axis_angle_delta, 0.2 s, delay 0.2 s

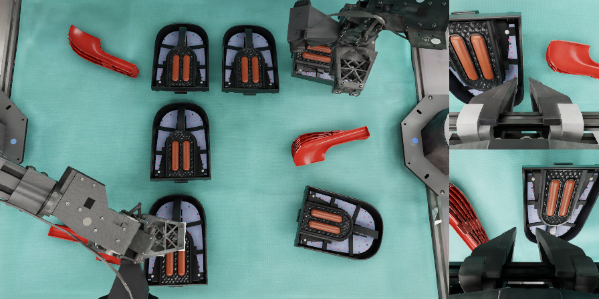R 130 -230 96, 3 1 -100, 99 -13 3, 26. L -181 123 51, -1 2 -100, -1 100 2, 15. Camera -192 -10 791, 23 -1 -97, 1 -100 1

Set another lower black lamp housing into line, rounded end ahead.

right position: -0.3 -0.6 -4.4; rotation: 0.18 -0.85 0.50 1.2; gripper: 2.5
left position: 1.2 0.4 7.5; rotation: -0.76 0.19 0.62 2.3; gripper: 1.5
